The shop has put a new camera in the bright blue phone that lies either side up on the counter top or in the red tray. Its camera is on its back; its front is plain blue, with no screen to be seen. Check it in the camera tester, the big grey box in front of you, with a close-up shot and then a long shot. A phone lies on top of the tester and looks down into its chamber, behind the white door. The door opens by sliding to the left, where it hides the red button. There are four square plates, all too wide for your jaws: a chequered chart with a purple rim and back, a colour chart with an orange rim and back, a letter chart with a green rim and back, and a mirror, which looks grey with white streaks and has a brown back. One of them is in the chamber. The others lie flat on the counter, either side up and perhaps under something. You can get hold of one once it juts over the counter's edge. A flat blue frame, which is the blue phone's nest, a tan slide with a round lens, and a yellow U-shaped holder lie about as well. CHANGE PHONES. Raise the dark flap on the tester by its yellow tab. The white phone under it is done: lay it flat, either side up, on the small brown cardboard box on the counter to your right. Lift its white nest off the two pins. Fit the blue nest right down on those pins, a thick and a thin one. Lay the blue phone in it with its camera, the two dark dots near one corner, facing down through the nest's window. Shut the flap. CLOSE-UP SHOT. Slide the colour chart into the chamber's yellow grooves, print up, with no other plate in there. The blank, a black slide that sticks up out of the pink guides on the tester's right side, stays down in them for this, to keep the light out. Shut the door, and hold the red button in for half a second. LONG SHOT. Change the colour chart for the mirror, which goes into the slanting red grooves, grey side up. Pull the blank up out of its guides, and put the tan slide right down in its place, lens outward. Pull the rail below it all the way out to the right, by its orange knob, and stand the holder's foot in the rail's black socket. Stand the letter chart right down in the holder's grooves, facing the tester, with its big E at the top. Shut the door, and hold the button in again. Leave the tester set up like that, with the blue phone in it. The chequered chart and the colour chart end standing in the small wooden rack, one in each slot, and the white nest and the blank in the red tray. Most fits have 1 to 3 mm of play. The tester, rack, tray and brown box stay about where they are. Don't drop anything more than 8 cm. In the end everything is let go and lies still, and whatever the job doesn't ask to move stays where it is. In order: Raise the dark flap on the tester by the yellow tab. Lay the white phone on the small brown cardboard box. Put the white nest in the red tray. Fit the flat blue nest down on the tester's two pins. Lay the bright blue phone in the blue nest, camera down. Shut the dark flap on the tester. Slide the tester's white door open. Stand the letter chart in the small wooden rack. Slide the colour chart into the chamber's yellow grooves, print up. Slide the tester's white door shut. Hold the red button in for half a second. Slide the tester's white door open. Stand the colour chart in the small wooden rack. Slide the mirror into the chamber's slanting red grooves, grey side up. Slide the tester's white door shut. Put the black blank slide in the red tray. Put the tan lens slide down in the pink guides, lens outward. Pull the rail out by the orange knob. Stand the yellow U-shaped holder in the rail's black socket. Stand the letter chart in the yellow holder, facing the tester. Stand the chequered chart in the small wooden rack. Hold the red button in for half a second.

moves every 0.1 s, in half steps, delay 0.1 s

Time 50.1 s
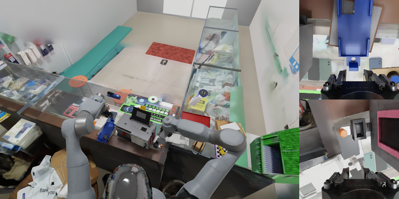C548 R531777407497595532415481549028e600671337 L420774444507597525404500526041e420654346

R491498491513472476500
R493498493513474476500
R495498493515474478500
R493498493515474478500
R493500491510480483500
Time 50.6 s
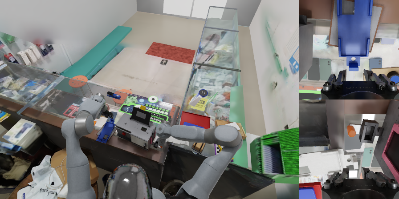C548 R529776406507589546403495525028e595667340 L420774444507597525404500526041e420654346

R495500493506484487500
R500498496505492493500
R500500496
hold
hold
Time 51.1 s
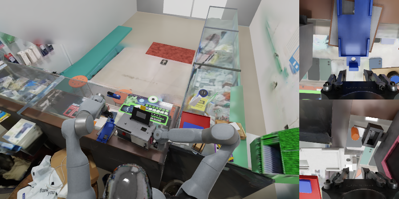C548 R528776406509587549402499519028e592665341 L420774444507597525404500526041e420654346

hold
R503512508
R502524518
R504532520
R504528518
R504526516
